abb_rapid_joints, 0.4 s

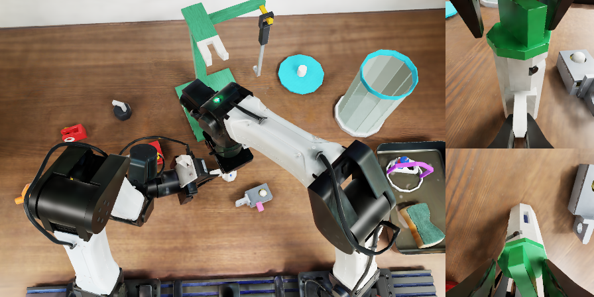R joints 41 112 89 -68 1 105, 277 -9 107, 0 -2 -100, -89 -45 1, 36. L joints -17 113 21 58 53 31, 265 28 42, 25 -91 -34, -96 -26 0, 9. Camera -1 5 890, 36 0 -93, -4 -100 -1
T_ROB_R: MoveAbsJ [41.1,111.7,88.8,-68.2,0.9,105.5], vmax, fine, tool0;
T_ROB_R: g_MoveTo 35.8;
T_ROB_L: MoveAbsJ [-17.1,113.2,20.8,57.9,53.1,30.7], vmax, fine, tool0;
T_ROB_L: g_MoveTo 9.0;

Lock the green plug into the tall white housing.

T_ROB_R: MoveAbsJ [41.2,111.4,88.8,-68.2,0.9,105.6], vmax, fine, tool0;
T_ROB_R: g_MoveTo 35.5;
T_ROB_L: MoveAbsJ [-17.1,113.3,20.5,58.4,53.1,30.4], vmax, fine, tool0;
T_ROB_L: g_MoveTo 0.0;
